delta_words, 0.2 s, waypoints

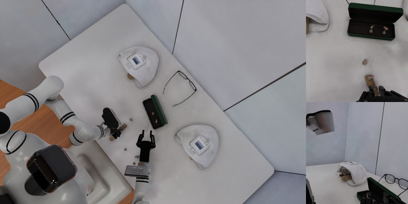R -24 1223 92, 9 19 98, 99 -11 -7, 29. L -167 1280 119, 30 94 16, 50 -1 -87, 18. Camera 1335, 0 98 19, 100 0 0

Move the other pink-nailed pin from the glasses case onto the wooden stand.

R right 9 down 13 away 10 tipnear 5 cw 15 tipleft 4 close 2 L left 2 up 15 away 33 tipaway 1 ccw 1 tipright 2 open 31
